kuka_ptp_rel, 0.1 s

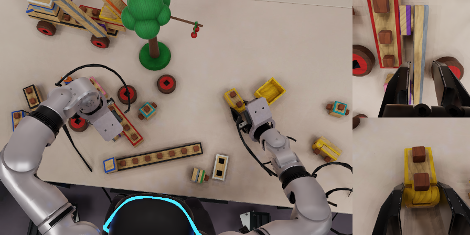R joints -52 -66 71 16 76 -3 14, 369 -173 19, 72 48 -50, 56 -83 0, 32. L joints -101 65 -107 18 -14 -25 -71, 293 183 62, -4 0 -100, -70 72 3, 25. Camera 75 -31 917, 27 2 -96, 9 -100 0

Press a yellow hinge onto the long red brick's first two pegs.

R: PTP_REL {A1 -0.22, A2 -0.43, A3 -0.18, A4 -1.18, A5 0.30, A6 0.33, A7 -0.61}
R: GRIP(0.0)
L: GRIP(25.5)
